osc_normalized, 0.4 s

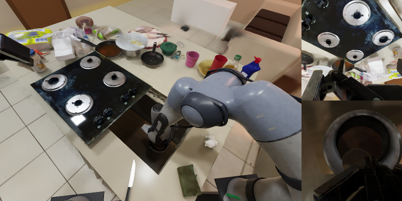R 393 -55 130, -12 -7 -99, 81 57 -14, 6. L 353 390 848, 51 3 -86, -2 100 2, 88. Camera 57 82 1077, 57 -10 -81, -10 -99 5

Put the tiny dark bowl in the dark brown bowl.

[0.002, 0.000, -0.004, 0.000, 0.000, 0.000, 1.00, 0.000, 0.000, 0.000, 0.000, 0.000, 0.000, -1.00]
